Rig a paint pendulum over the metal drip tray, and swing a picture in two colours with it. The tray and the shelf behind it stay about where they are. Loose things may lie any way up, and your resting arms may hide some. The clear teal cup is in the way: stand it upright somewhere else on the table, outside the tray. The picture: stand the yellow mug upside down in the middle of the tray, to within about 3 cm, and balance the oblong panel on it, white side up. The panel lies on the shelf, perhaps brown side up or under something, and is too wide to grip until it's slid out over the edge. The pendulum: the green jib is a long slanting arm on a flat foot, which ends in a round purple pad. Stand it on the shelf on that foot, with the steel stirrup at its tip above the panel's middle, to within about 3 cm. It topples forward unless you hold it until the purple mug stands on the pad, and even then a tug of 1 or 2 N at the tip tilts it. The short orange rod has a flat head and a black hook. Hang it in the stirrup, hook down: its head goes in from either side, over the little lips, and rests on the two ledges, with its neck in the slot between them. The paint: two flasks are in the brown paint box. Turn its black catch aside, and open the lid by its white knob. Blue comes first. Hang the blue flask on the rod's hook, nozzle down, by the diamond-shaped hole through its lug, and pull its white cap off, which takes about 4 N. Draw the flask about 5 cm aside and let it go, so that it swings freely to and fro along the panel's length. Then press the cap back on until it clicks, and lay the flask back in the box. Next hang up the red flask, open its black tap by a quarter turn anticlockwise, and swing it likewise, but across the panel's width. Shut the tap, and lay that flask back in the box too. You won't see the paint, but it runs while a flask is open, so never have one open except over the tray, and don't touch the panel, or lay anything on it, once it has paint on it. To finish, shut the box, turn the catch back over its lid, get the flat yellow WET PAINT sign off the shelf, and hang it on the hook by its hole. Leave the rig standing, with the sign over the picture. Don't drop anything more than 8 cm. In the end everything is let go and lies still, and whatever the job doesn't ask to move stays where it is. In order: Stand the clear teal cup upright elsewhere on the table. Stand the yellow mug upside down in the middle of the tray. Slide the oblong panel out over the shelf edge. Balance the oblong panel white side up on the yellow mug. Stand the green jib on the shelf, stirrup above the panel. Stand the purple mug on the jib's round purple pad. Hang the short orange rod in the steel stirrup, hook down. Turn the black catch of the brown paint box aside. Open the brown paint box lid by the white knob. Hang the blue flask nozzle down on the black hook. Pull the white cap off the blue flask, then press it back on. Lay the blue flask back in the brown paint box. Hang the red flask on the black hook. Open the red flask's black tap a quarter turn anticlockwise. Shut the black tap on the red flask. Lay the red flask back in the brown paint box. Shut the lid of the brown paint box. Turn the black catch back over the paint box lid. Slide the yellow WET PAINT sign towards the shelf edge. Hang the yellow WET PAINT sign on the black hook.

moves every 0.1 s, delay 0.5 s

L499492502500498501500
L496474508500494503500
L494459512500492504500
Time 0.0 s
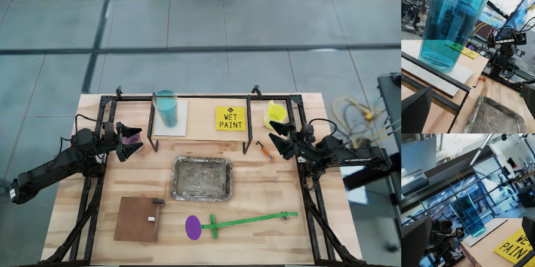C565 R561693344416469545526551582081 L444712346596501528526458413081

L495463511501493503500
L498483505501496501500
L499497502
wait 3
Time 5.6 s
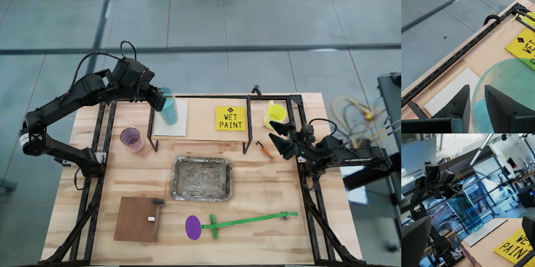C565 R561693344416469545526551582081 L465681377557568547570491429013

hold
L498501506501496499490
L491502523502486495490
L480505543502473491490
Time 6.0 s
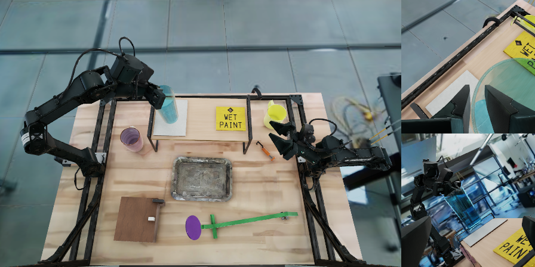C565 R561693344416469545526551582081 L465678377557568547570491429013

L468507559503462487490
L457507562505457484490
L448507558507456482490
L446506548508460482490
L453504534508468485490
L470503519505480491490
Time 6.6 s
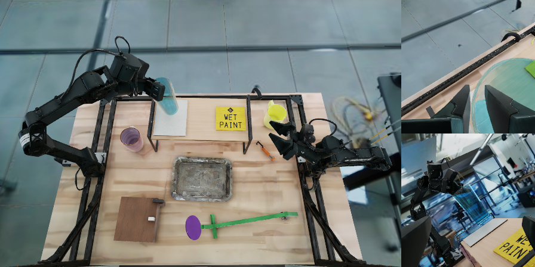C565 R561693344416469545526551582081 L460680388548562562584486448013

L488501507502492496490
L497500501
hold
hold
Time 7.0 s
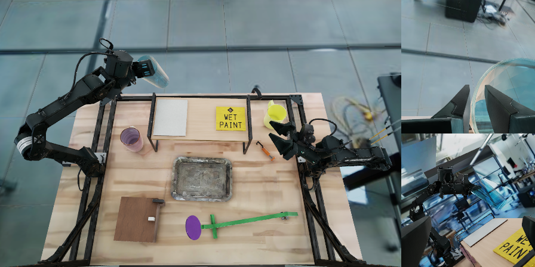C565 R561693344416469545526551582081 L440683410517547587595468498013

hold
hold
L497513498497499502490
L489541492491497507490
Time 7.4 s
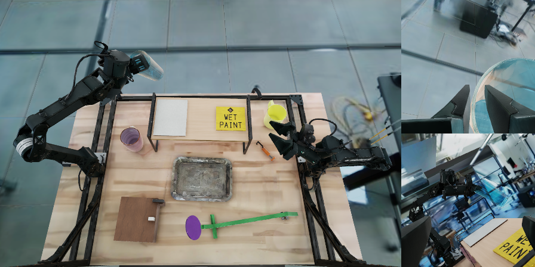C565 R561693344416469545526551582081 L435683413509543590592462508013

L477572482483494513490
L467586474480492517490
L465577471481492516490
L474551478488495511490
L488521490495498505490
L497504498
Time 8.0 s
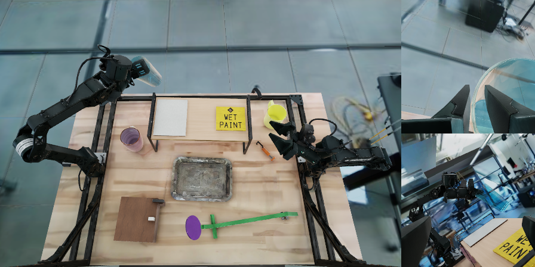C565 R561693344416469545526551582081 L432693410504550586594469513013

hold
hold
hold
L500506500
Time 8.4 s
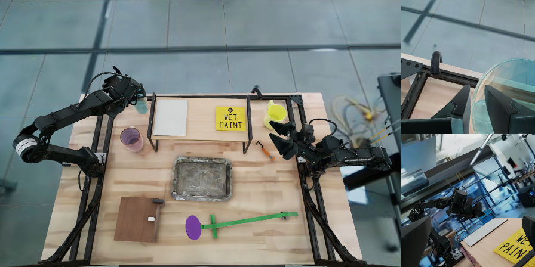C565 R561693344416469545526551582081 L420719401486567573596491526013

L500511501
L500515500
L500510500
L500508500
L500507500
L500505500
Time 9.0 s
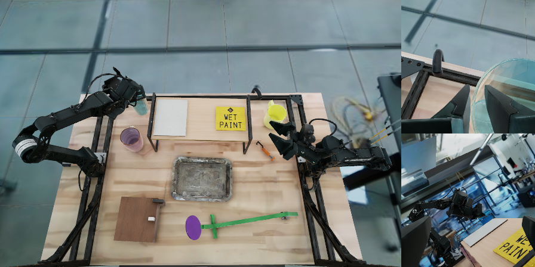C565 R561693344416469545526551582081 L420720401486567573596491526013

L500504500
L500503499499500500523
L500503499499500500523
L500503499499500501518
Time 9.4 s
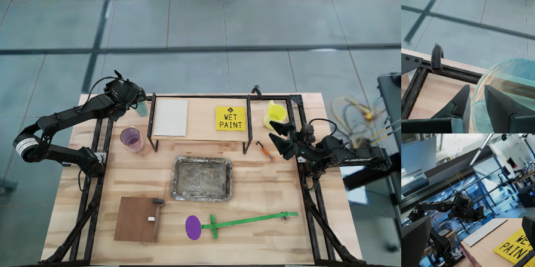C565 R561693344416469545526551582081 L420724401486566574596491527013

hold
hold
hold
hold
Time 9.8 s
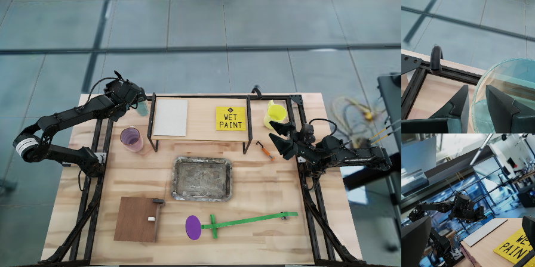C565 R561693344416469545526551582081 L420724401486566574596490527023

L500497495
L501493491
L502490489
L502491491
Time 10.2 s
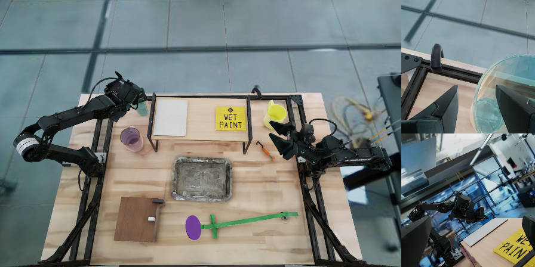C565 R561693344416469545526551582081 L420725401486566574596491526034

L502491490
L502490489
L502489489
L502491490
L501495495
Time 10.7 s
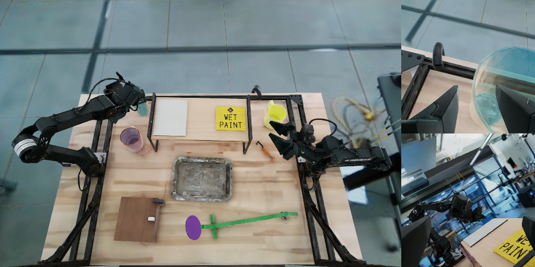C565 R561693344416469545526551582081 L420722397486566573596492526034

L500498499
hold
hold
hold
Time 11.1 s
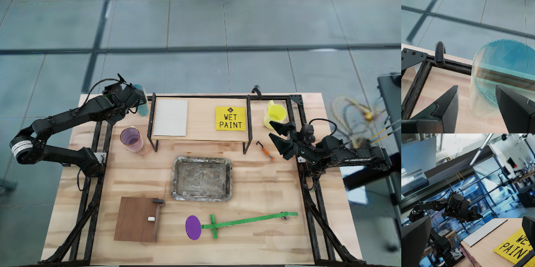C565 R561693344416469545526551582081 L421718393486566573596492526034

hold
R499501501501501498500
R497503504504503494500
R495506508507505487500
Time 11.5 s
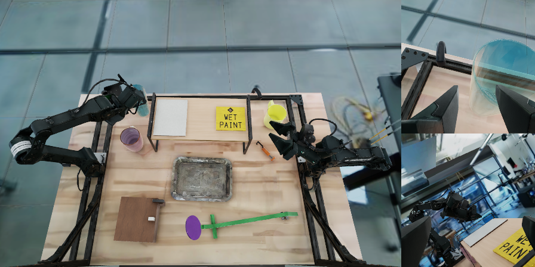C565 R561693344416469545526551582081 L421717393485566574596491527034

R493510513510507480500
R491514517512508473500
R492519522513509468500
R495523527512508464500
R499528530509507460500
R504532532505505458500
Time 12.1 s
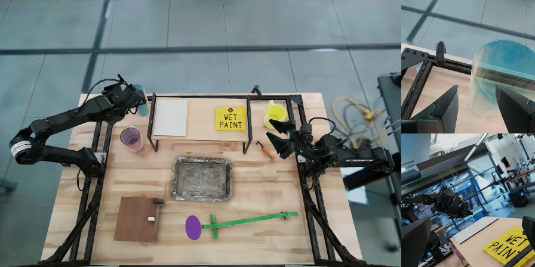C565 R559694346416476548536542583081 L421717393486566574596491527034

R511535532501503458500
R518537531496501459500
R523536526491499462500
R527534522487498466500
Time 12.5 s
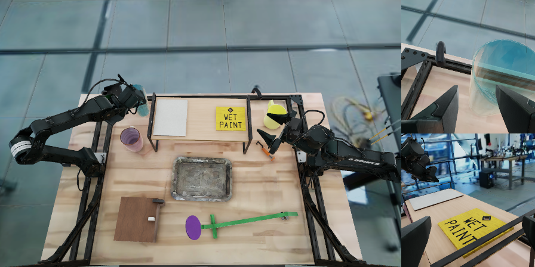C565 R557703356418507556557506582081 L421717393486566574596491527034

R529530517483496472500
R529525513480496477500
R528520508480496483500
R525515505481496488500
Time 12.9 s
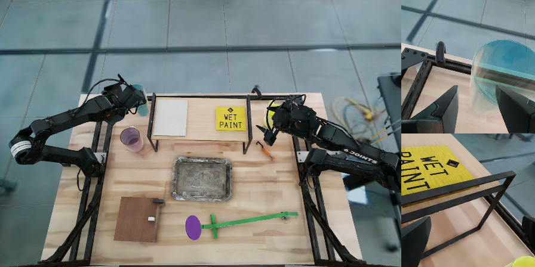C565 R563717368437551558553474581081 L421717393486566574596491527034

R522511503482497492500
R517507501485498495500
R511505500489498498500
R507503500493499499500
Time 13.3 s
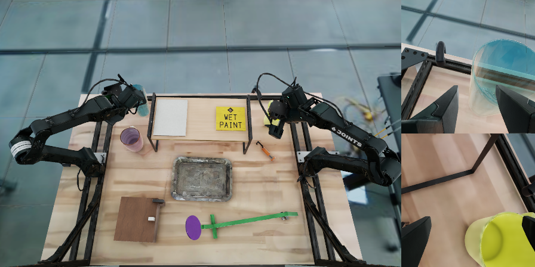C565 R575729375461584538539478589081 L421717393486566574596491527034

R502501500
hold
hold
hold
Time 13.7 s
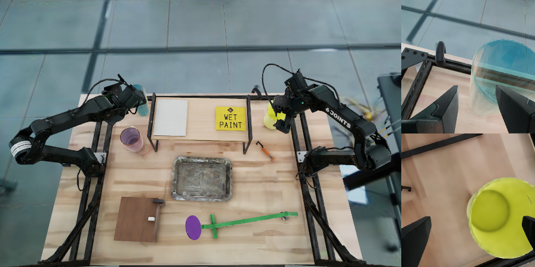C565 R583733375469594516535496594081 L421717393486566574596491527034

hold
hold
hold
R497505500500501500460
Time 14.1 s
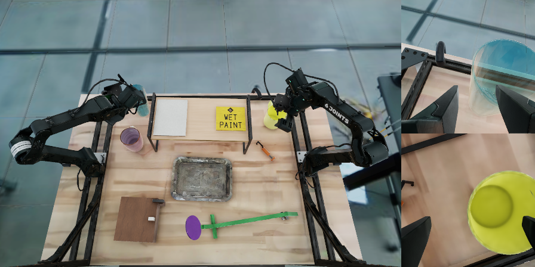C565 R584733375469594512534500594081 L421717393486566574596491527034

R494510499500502500460
R492513499500502500466
R495509500500502500485
R496508501501501500495
R496509502
R496511502
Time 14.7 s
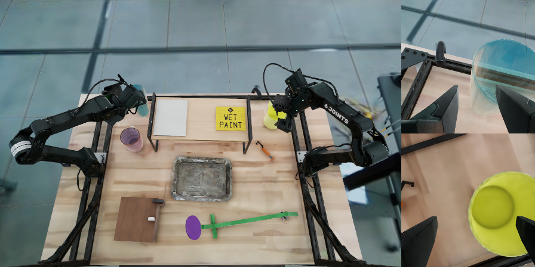C565 R583734375469594512535500594060 L421717393486566574596491527034

R497509502
R498508501
R498504500500500500464
R499502500499500500464
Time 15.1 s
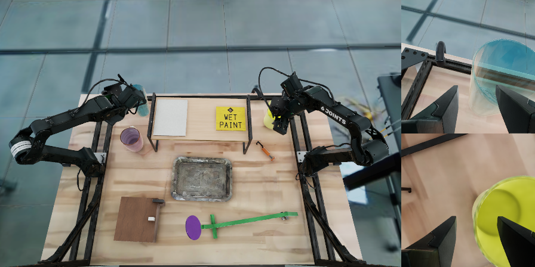C565 R581738375470594513537499593036 L421717393486566574596491527034

R500500501500500500477
R500500500500500500493
R500500500500500500493
R500500500500500500493
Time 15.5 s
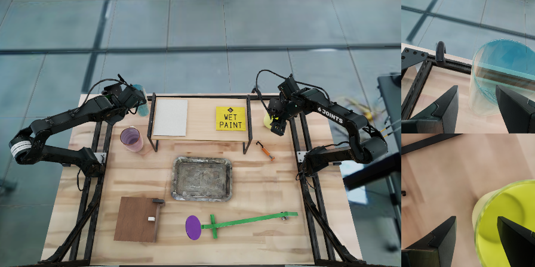C565 R580742376470594513537499593030 L421717393486566574596491527034

R500494500
R500488499
R500487500
R500487500
R500486501
R500487501
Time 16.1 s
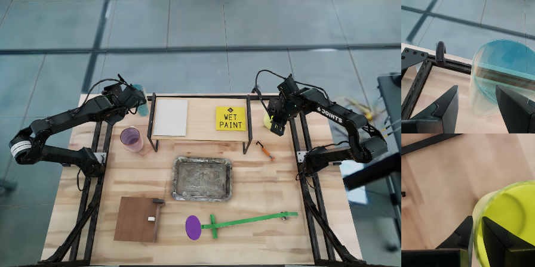C565 R580742376470594513537499593008 L421717393486566574596491527034

R500493500
R500498500
hold
hold
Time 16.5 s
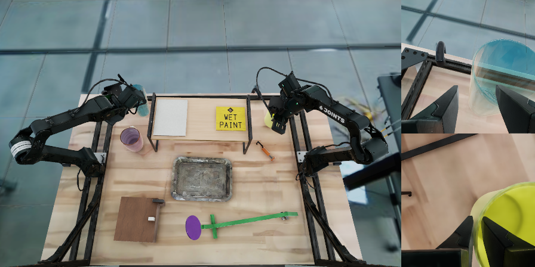C565 R580737375470594513537499593007 L421717393486566574596491527034

hold
R498497500504496499494
R493488500513486495494
R486476500524474491494
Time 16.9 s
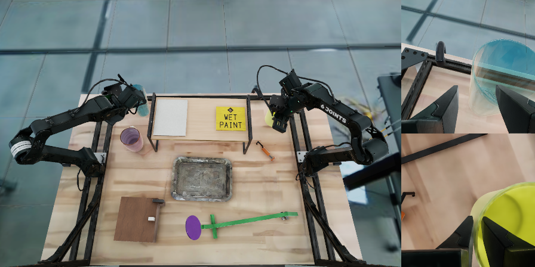C565 R580735376470594512537499593007 L421717393486566574596491527034

R481464499533465488494
R477455495538462488494
R478449491540464489494
R481449488537469492494
R487457488530476494494
R493472492519486496494
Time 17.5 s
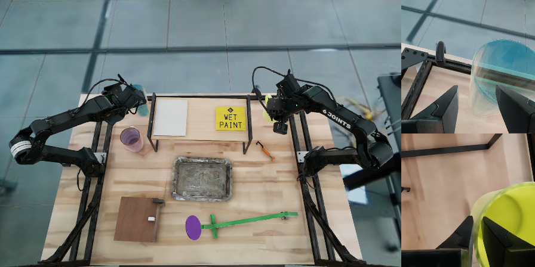C565 R576729375472593526512477596007 L421717393486566574596491527034

R498488497508495499494
R499497500
hold
hold
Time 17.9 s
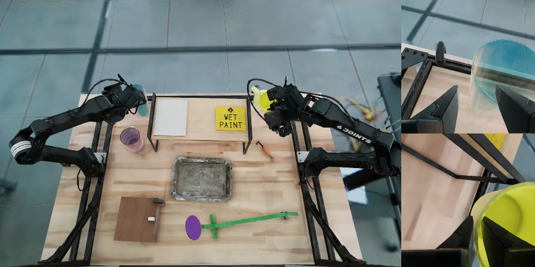C565 R568710372464576555464435566007 L421717393486566574596491527034

hold
hold
R496497499501497499494
R483490497506491498494
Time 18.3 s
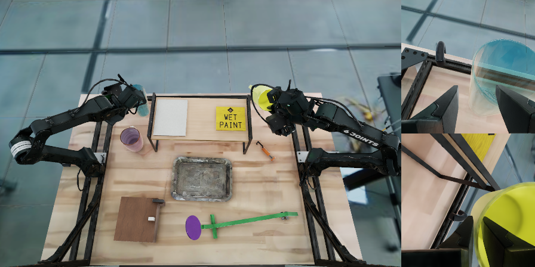C565 R566705371460570560457428555007 L421717393486566574596491527034

R466479493513484498494
R451470486520477498494
R441462477524473499494
R436458465527471500494
R435455453528471502494
R440454443528473503494
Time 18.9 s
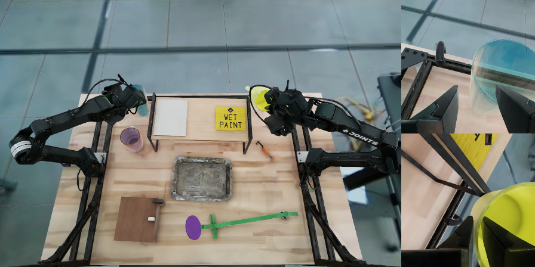C565 R562703370456567560452426548007 L421717393486566574596491527034

R449457437527476504494
R460461436524479505494
R470468441519483505494
R481475453514488504494
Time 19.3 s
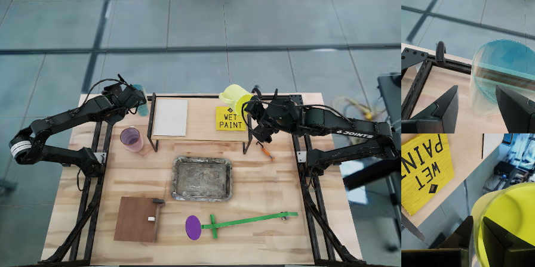C565 R538688359434548558441419500007 L421717393486566574596491527034

R490485471508493503494
R497494489503497501494
R500499498
hold
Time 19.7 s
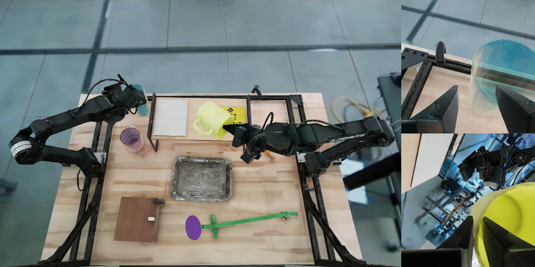C565 R518673334414525544454425453007 L421717393486566574596491527034

hold
hold
hold
hold
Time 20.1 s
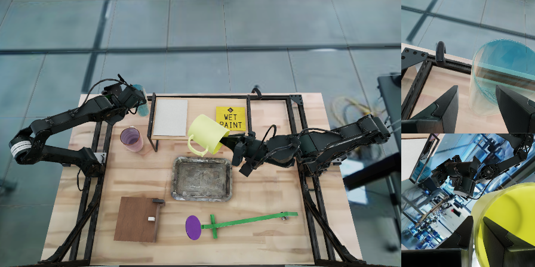C565 R514668324410519538461429442007 L421717393486566574596491527034

L508497498500502496500
L528491494500505487500
L555480486499509475500
L579468474497514463500
L594455456493519455500
L598441435487524451500
L592428414481528452500
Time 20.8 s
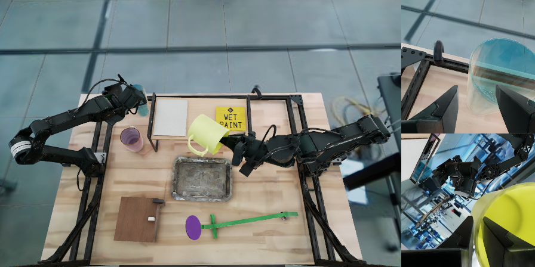C565 R514668324410519538461429442007 L424717392490567574596488525034

L576420398476532455500
L554417390473534461500
L530421393473534468500
L511429405476531475500
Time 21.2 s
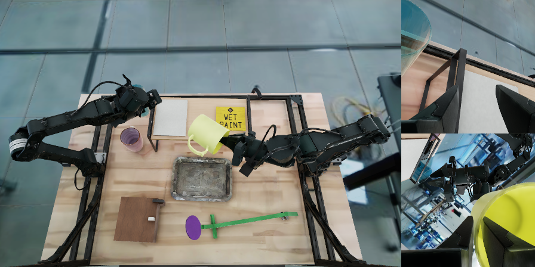C565 R514668324410519538461429442007 L456703379539564566581442508034

L499446428482524483500
L495467456489515491500
L497486483495506497500
L500497497
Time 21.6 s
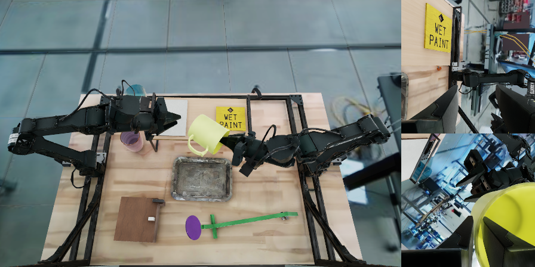C565 R514668324410519538461429442007 L484672339590539518537408510034

hold
hold
hold
hold
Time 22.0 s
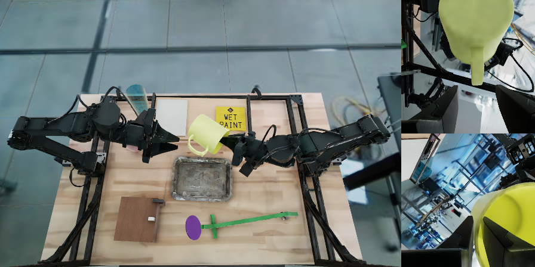C565 R514668324410519538461429442007 L485654313597519485522405523034

hold
hold
hold
L499500502500501499500
L499501505499503497500
L498501506498504497500
L499500503499503498500
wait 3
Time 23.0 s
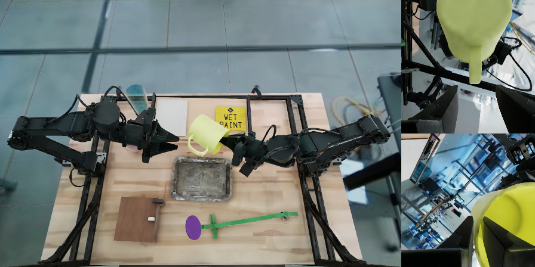C565 R514668324410519538461429442007 L485653314597518484522405524034

hold
hold
L504501499
L508501498
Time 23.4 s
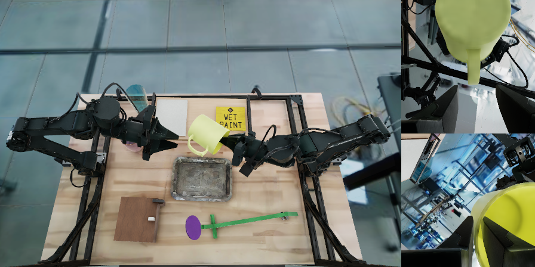C565 R514668324410519538461429442007 L485653315597515480520405524034

L510501498
L509500498
L508501498
L507501499
L505500499
L505499499
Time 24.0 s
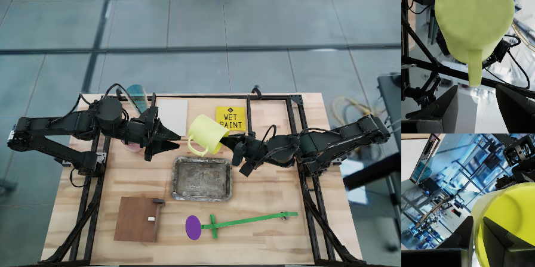C565 R514668324410519538461429442007 L486654314597515480520405524034

L505499499
L505501499
L505500499
L506500499
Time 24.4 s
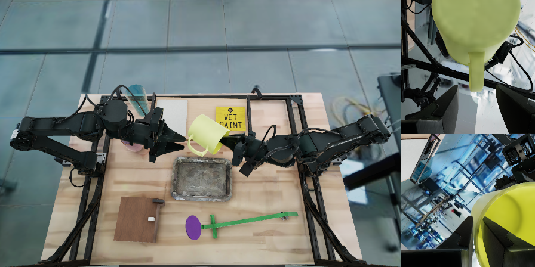C565 R514668324410519538461429442007 L489654314597515480520405524034

L505500499
L505500499
L505500499
L505500499
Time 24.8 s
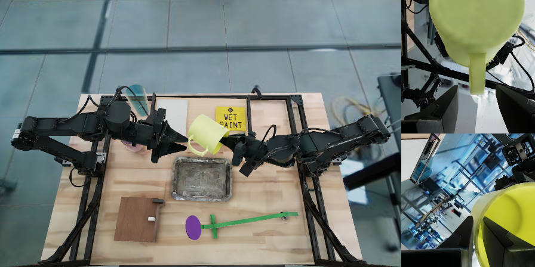C565 R514668324410519538461429442007 L491655313597515480520405524034

L505501499
L505501499
L504500499
L502499500500500500466
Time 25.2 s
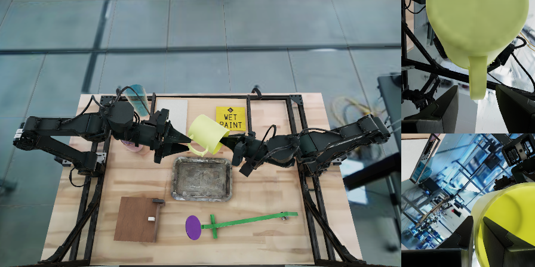C565 R514668324410519538461429442007 L493655313597515480520405524034

L500499500500500500466
L500500500500500500478
L500500500500500500488
L500500500500500500488
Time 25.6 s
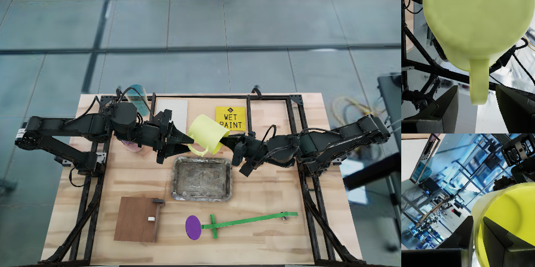C565 R514668324410519538461429442007 L495655312597515480520405524034

L500500500500500500488
hold
hold
hold
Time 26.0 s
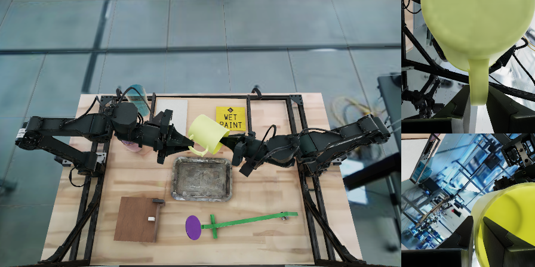C565 R514668324410519538461429442007 L495655312597515480520405524013

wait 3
R499500500501500500529
R500500500500501500529
R500500500500500500523
R499500500500500500505
R499500500
R500500500
hold
R504500499
R507499497
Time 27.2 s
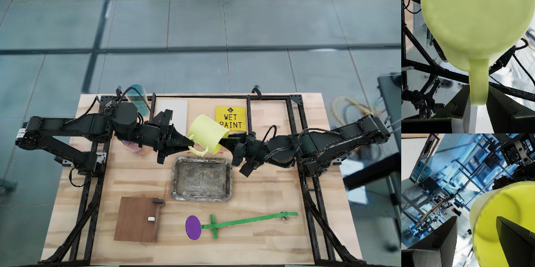C565 R514667324410518539461428442034 L495655312597515480520405524013

R509500497
R508499498
R508500497
R507500497
R505500498
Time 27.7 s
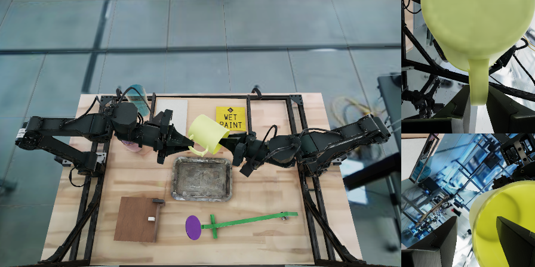C565 R515667324409518538461428442034 L495655312597515480520405524013

R504500499
R504500499
R505500498
R505500499
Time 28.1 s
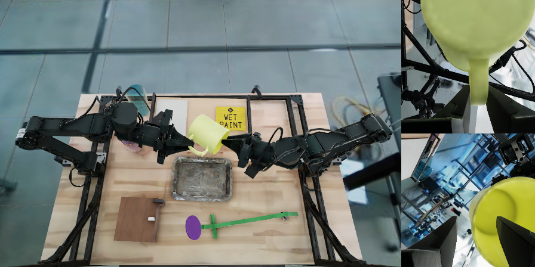C565 R518666322409518538461429442034 L495655312597515480520405524013

R504500499
R503500499
R504500498
R504500498
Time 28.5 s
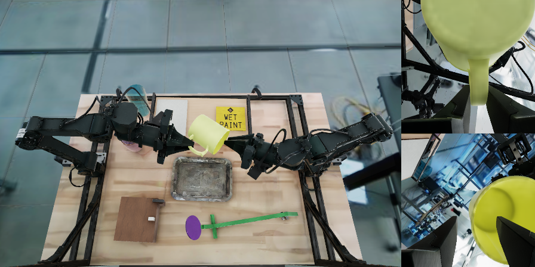C565 R520666322409518538461429442034 L495655312597515480520405524013

R504500499
R504500499
R504500499
R504499499
